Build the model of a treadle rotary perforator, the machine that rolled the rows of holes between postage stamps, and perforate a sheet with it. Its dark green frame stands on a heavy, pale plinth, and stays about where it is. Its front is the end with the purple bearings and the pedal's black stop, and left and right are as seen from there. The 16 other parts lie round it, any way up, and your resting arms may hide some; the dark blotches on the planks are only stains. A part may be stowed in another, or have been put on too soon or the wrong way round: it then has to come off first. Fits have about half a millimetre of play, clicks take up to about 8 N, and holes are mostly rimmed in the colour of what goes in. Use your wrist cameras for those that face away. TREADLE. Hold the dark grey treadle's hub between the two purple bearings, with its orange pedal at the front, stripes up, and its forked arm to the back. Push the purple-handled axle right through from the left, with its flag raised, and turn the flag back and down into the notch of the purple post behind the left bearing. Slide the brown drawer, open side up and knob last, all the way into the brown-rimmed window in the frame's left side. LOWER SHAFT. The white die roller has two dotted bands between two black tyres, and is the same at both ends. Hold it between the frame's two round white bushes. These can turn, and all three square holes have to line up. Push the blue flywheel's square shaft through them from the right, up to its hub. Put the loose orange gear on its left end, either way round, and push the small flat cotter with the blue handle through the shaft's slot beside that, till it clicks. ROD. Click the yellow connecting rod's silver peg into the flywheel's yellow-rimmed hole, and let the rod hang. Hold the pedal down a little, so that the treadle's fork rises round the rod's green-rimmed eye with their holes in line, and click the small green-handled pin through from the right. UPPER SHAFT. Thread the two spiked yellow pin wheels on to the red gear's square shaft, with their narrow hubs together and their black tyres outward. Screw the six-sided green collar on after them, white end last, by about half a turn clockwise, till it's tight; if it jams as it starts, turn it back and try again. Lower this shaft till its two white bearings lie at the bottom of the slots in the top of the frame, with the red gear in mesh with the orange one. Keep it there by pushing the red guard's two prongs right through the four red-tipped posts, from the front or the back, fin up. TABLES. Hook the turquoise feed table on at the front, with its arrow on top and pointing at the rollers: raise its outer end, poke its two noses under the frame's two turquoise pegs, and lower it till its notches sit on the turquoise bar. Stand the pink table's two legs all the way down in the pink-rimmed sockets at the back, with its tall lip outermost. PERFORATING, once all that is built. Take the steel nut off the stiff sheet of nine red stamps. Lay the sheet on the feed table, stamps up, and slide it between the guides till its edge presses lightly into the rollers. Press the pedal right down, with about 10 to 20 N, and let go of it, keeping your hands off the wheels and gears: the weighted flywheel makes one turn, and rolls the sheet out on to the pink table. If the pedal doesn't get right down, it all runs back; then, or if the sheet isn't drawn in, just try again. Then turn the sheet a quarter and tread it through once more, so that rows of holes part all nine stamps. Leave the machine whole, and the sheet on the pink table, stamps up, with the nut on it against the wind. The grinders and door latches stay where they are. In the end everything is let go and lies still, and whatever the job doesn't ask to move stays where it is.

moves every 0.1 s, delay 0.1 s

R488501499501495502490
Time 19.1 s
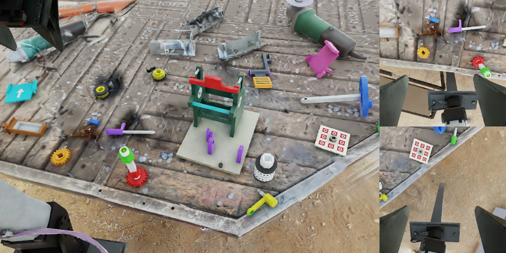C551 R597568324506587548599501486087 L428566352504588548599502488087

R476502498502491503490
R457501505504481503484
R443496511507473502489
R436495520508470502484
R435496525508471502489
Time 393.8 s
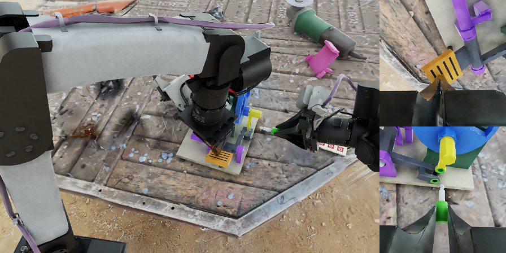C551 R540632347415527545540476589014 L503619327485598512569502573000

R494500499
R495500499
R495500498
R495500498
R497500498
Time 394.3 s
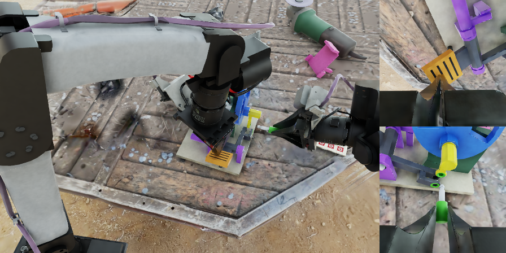C551 R539632347414526545538475589014 L503619327485598512569502573000

hold
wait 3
L500501500
L500502499
L499504497
L499506496
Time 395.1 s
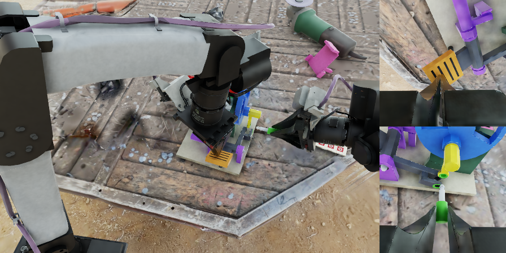C551 R538632347414527544538475589014 L503620327484598512569502573000

L499505497
L499503497
L500503497
L500501498
L501499499
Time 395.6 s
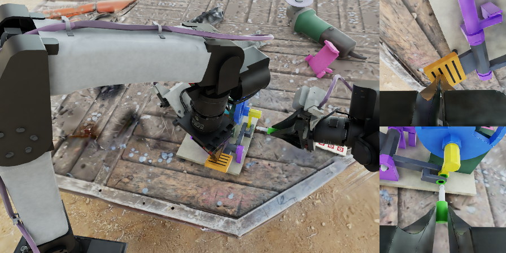C551 R538632347414527544538475589014 L502623326483598511569503573000

L501498500
L501498500
hold
L501498500
L501498500
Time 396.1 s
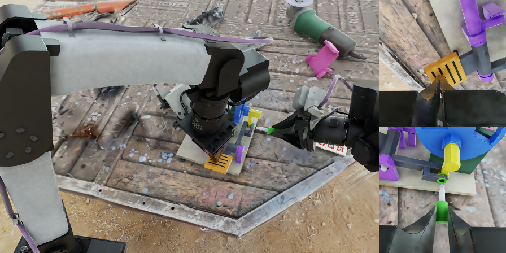C551 R538632347414527544538475589014 L502623326483598511569503573000

hold
L501498500
L501498500
hold
hold
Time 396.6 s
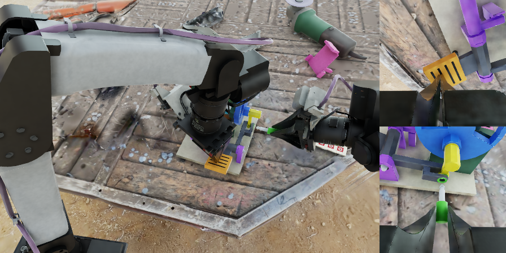C551 R538632347414527544538475589014 L502624326484598511568503573000

hold
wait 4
R499500500
hold
R498500500
R498500501
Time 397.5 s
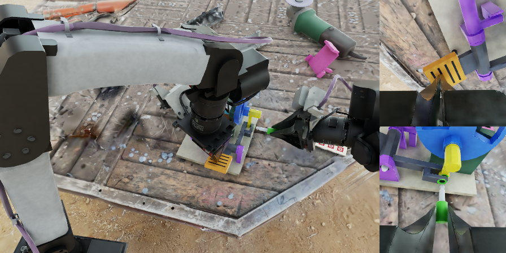C551 R538632347414527544538475589014 L503623326484598512568502573000

R498500501
R498500502
R499501502
R500501503
R500502503
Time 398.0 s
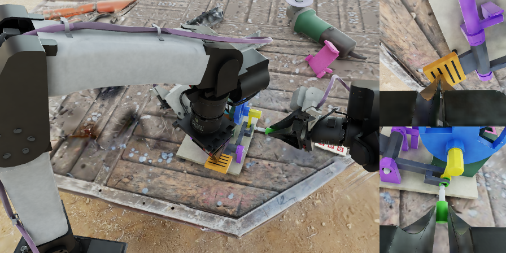C551 R537632346414526543537474590014 L503623326484598512568502573000

R500502503
R500502502
R500503502
R500503502
R499504501
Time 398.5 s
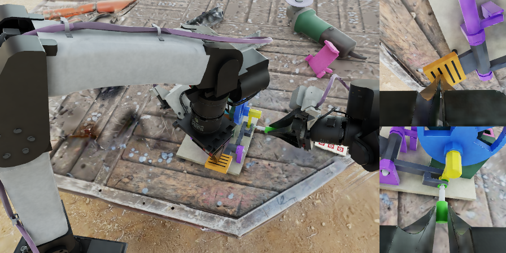C551 R537631347414526543537473589014 L503623326484598512569502573000

R499504501
R499503501
R498503500
R498503500
R498503500
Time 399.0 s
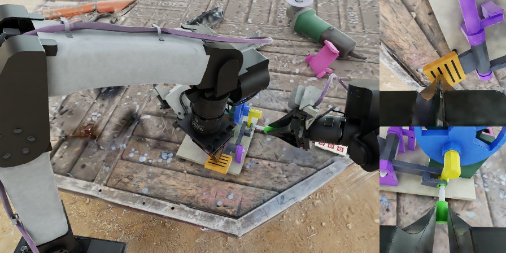C551 R536632348414526544538474589014 L503623326484598512569502573000

hold
R499500501
hold
R499501501
R499501500
R498501500
hold
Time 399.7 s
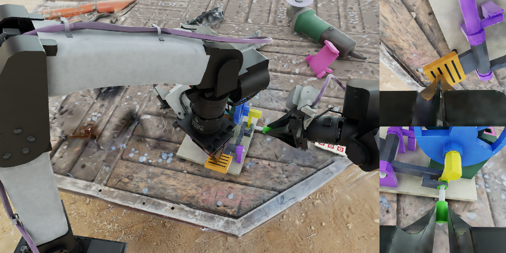C551 R536632348414527544538475589014 L503623326484598512569502573000

R498500501
hold
R498501501
hold
hold
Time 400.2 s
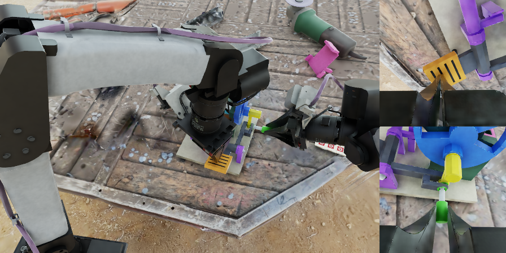C551 R535632348414527544538475589014 L503623326484598512569502573000

R499500501
hold
R498500501
hold
hold
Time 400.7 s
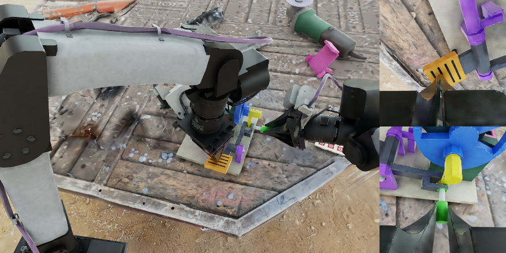C551 R534632348414527544538475589014 L503623326484598512569502573000

R499500501
hold
R498500501
hold
hold
R499500500
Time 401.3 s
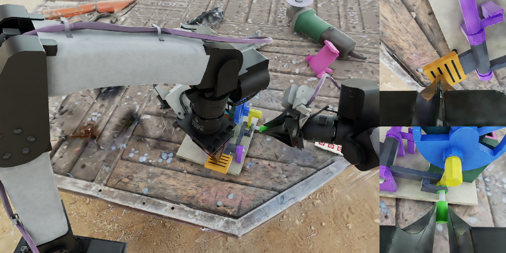C551 R534632349414527544538475589014 L503623326484598512569502573000

R499500500
R498500501
hold
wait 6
R499500500500500501490
R497500500
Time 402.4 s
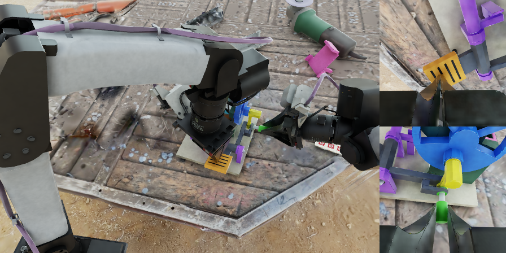C551 R533632349414526544538475589014 L503623326484598512569502573000

R496500500
R495499500500499501490
R495498500
R495498500501498501490
R494497500
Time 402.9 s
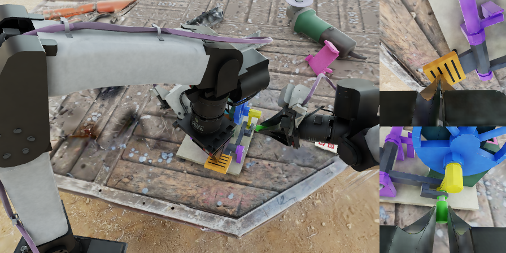C551 R532632349414526544538475589014 L503623326484598512569502573000

R493496499
R492495499501497501490
R490494498502496501490
R489492498502495502490
R487492497502494502490
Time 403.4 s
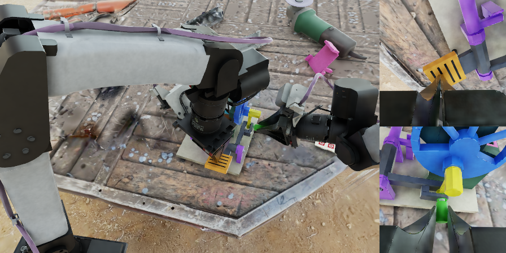C551 R530632350414526544538474589014 L503623326484598512569502573000

R487491496503494502490
R486490495503493503490
R484489495503492503490
R483488494503492503490
R482487495504492503490
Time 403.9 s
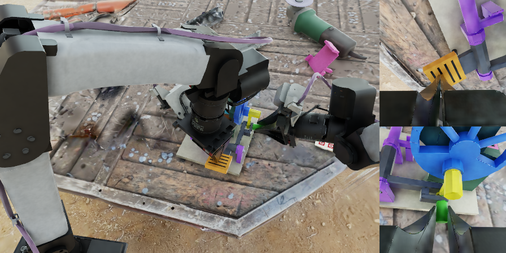C551 R530632350414526544538474589014 L503623326484598512569502573000

R482487495504492503490
R482487494504492503490
R500500500500500500490
hold
hold
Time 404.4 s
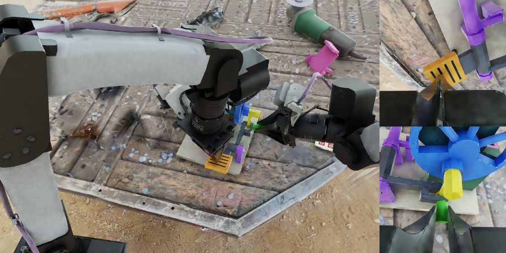C551 R530632350414526544538475589014 L503623326484598512569502573000

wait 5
R499499500501499500514
R499499500501499500512
R499499500500499500510
hold
hold
R501502499
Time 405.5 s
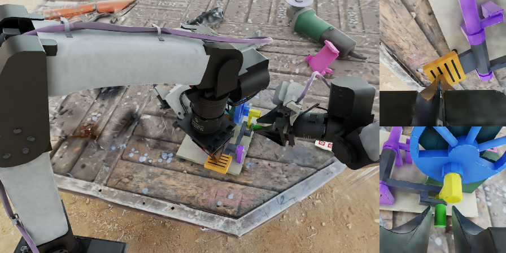C551 R529631350414525544538474589026 L503623326484598512569502573000

R508501494500501499500 L503485502502500497500
R515500488 L506470504504500494500
R523497484500502499500 L502462507502501493514
R529492483 L497459509500501492509
R536485496506507496505 L477474514498504493516
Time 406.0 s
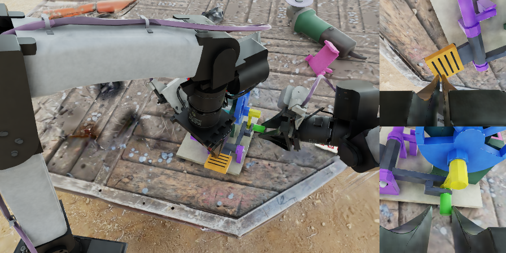C551 R533633348414527544538477589026 L502617326487598513569499573007

R541483507510511492505 L459489520497505495509
R545473527516517487507 L442497524497509496518
R549465544521522484500 L438501525498512496512
R553470554521526481506 L436500525499515496517
R557478557520529480500 L437499524500516495511
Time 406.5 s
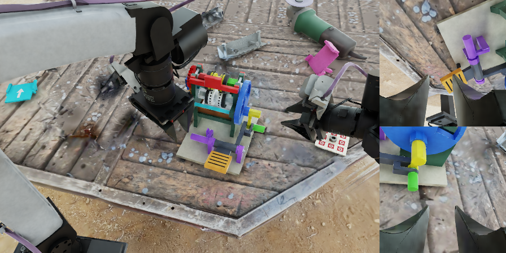C551 R548625355426529560548460578035 L482613336494599512570495572032

R560485553517531480505 L434504519500516498518
R562490552516532480500 L430511515499515500512
R560494550514533481500 L432514516498516500518
R557496549513533481500 L436515520498517498511
R556500548512533483500 L439506528503519497517
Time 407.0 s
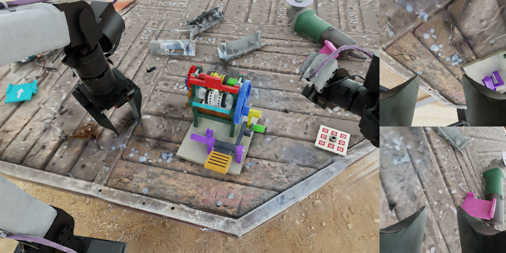C551 R566618377457524587556432547040 L452615346497599514575493566060

R555502547511532485500 L439501534506519497512
R552506544509531486500 L438501535507519498518
R550506540508531487500 L437500538509519498511
R540504531506525490500 L435503536509519500507
R531503524504519492500 L433506536510519501500
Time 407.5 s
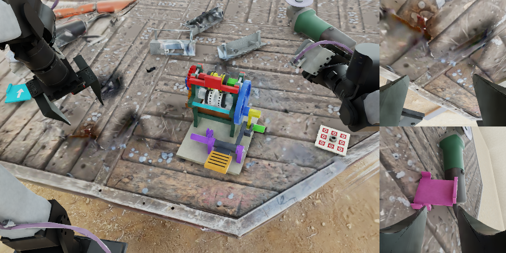C551 R584620396493516599553417517040 L424616358501598522583487554085

R525502514502513495500 L432507537510519502500
R523502508500510497500 L431508537511518503500
R512500503501506499500 L431510537511518505500
R503497502502503499500 L430511537511517506500
R503498501501503499500 L429512537511516508500
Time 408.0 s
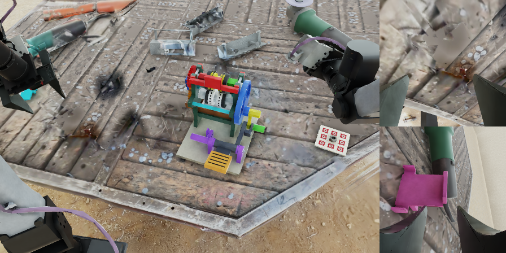C551 R589621402505514599550414510040 L395620371499594534591486540086

R504498501501503499500 L428513537511516509500
R504499501501503500500 L428514536509515511500
R503500500 L428515536509514512500
R504500500 L438517532507512511500
R503500500 L449518527506511509500
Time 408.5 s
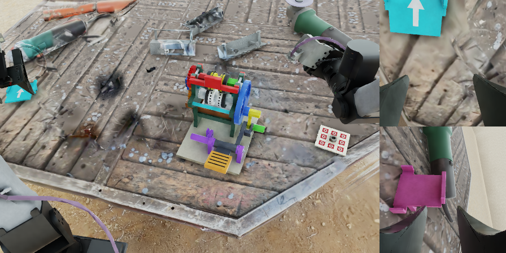C551 R590621402505513599550414509040 L366625384491588546597497525086

R503500500 L472518524504509506500
L490519524503508503500
L498516519502506500500
L498513515502504499500
L500509513502504499500
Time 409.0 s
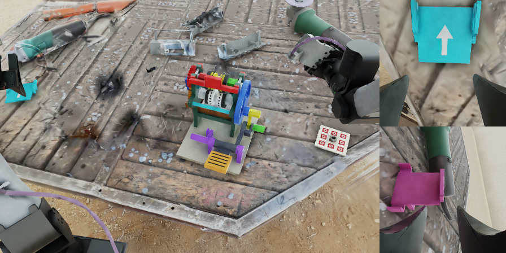C551 R591621402508513599550414507040 L357631390488586549598503519086

L500507512502503499500
L500506512502503499500
L500506511502503499500
L500506511502503499500
L501507511501503498500
L502506508501503498500
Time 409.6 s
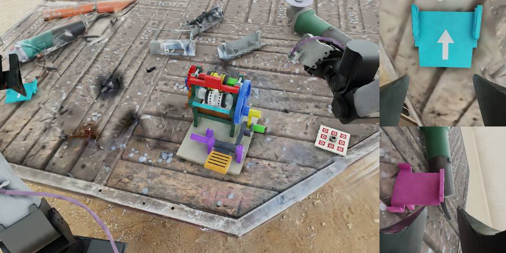C551 R591621402508513599550414507040 L356631391488586550598504518086

L503504504
L502501501
hold
hold
hold
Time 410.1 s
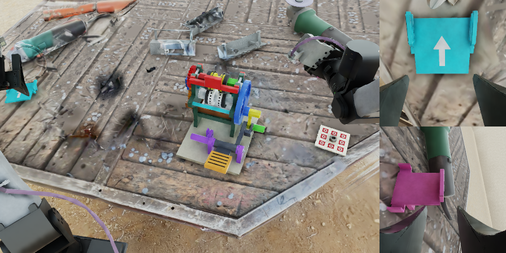C551 R591621402508513599550414507040 L357633393490585551599502516086

hold
R505502502499501500500 L499502501
R510505504498502500500 L499504502
R508506511498500500500 L499510505
R506508517498498500500 L500514507
R506507520 L500515509500499499500
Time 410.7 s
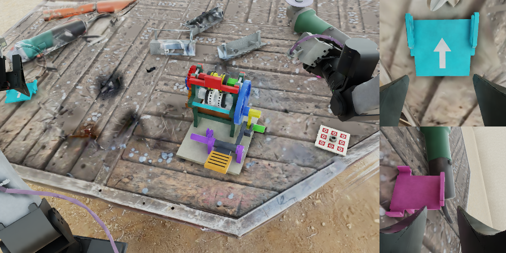C551 R591621405507513599550414507040 L357634394490586551599502515086

R508507521498499501500 L501514508500498498500
R510505518 L500509507
R511504516 L499504505
R510503510 L499501504501499500500
R510504506 L499499503
